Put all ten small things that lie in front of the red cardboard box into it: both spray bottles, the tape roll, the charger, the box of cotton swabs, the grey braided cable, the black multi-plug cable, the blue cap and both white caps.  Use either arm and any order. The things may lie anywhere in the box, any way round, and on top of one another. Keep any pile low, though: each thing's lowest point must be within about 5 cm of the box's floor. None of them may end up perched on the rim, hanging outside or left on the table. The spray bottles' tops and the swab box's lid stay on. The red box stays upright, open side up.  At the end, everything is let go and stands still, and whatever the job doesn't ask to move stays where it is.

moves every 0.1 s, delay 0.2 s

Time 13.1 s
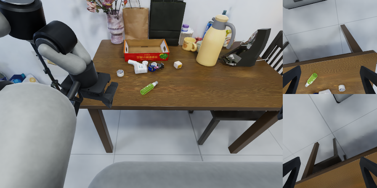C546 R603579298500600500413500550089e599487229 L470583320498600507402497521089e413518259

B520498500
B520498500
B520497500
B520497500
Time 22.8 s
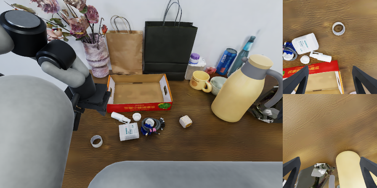C545 R602576296500600500413500550089e598484227 L466590316498600504401498510065e413514256

L481556489494483499500
L489543493496490499500
L495532495498496499500
L501517498
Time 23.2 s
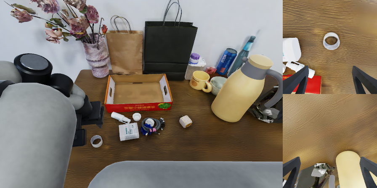C545 R602576296500600500413500550089e598484227 L459610315498600500401498486065e412517256

L501507498
L501502499
hold
hold
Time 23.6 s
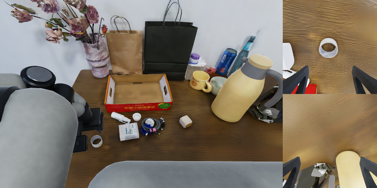C545 R602576296500600500413500550089e598484227 L458616314498600499401498485065e411521257

hold
L501517498
L502533498
L504541495
L503539496
L501529499
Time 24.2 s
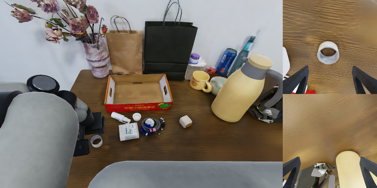C545 R602576296500600500413500550089e598484227 L458624314499600499401499484065e410527258

L500521499
L500508501500500501460
L498502502500500501460
L498498502500501501460
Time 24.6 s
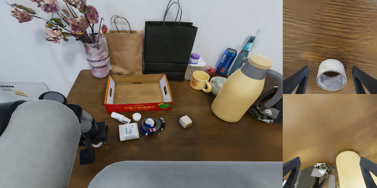C545 R602576296500600500413500550089e598484227 L460635313501600498401500484059e409539258

L498498502500500501460
L498499502500500501460
L497499502500500501460
L498484501
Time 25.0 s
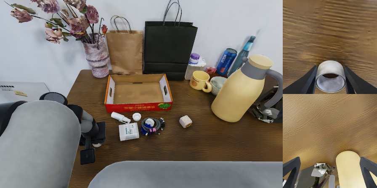C545 R602576296500600500413500550089e598484227 L459636313500600498401500484040e409539258

L499469500
L499455502
L498452503
L499469501
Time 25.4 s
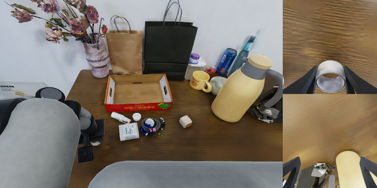C545 R602576296500600500413500550089e598484227 L459629313500600497401499483040e409534258

L499487500
L502499498
L503499498
L503499497
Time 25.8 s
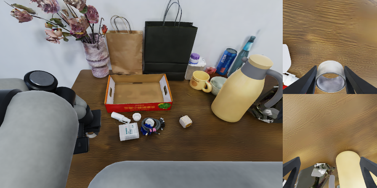C545 R602576296500600500413500550089e598484227 L458619314498600499401498483040e411523257

L502499497
L502499499
hold
hold
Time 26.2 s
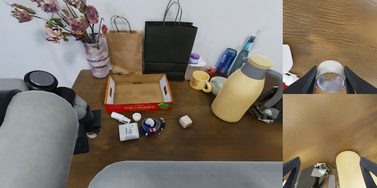C545 R602576296500600500413500550089e598484227 L458619314499600498401499483040e411523257

hold
L510488511501495500490
L519475522501490500490
L534476542503482499490
L543484555504476499490
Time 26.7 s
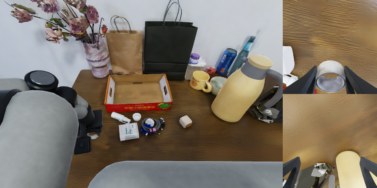C545 R602576296500600500413500550089e598484227 L461617314500600496402499479040e411527258

L551495555503472497490
L554497554503471496490e526566540
L554498554503470496490e536546546
L550490559505469498490
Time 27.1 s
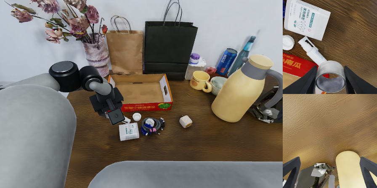C545 R602576296500600500413500550089e598484227 L477613334501600500416501446040e414551267

L551487563507468498490
L553494554504469497490
L554496553503470497490e561502551
L553491556504470497490e565488550
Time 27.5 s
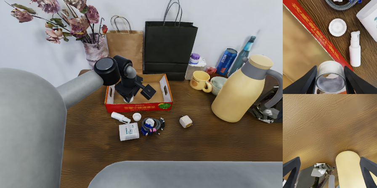C545 R602576296500600500413500550089e598484227 L494613356502600505448506415040e431567285

L552490558505473498490
L554494557505475498490
L546512546503481498490
L539525537503487498490e568487516
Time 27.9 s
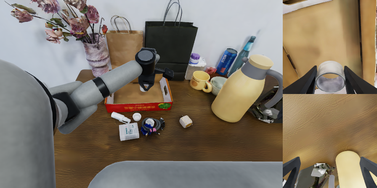C545 R603576296500600500413500550089e598484227 L512615376502600508488508401040e456567301

L522533522502494499490e544491508
L510533510
L505523506
L503521502
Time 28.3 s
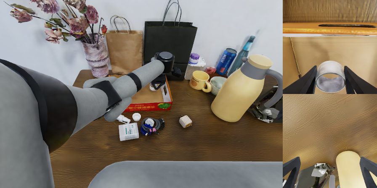C545 R603576296500600500413500550089e598484227 L523626388501599511504511401040e479565307

L500511501500499500517
L499502501500499500517
L499497502501500500516
L499497502
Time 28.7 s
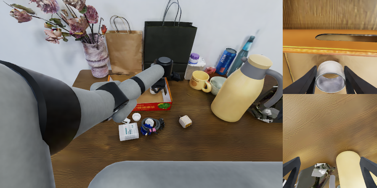C545 R603576296500600500413500550089e598484227 L524633389502599510504510401046e483566307

L500498502
L498499501
L499499501
hold
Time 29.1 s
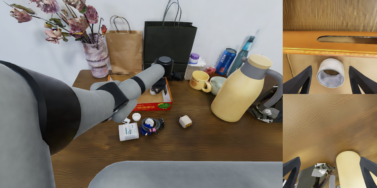C545 R603576296500600500413500550089e598484227 L524632389502599511504511401055e482565307

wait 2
L498480500
L498462499
L494451481499508500500
L491449464499517500500
L482471443497528501500e423482487
L474490434497535501500e421479479
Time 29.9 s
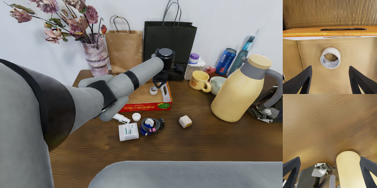C545 R603576296500600500413500550089e598484227 L525617385505599512496512401055e472563306

L473500434497540501500
L475501439497540500500
L478504440497541499500
L480506439496541499500e461473475
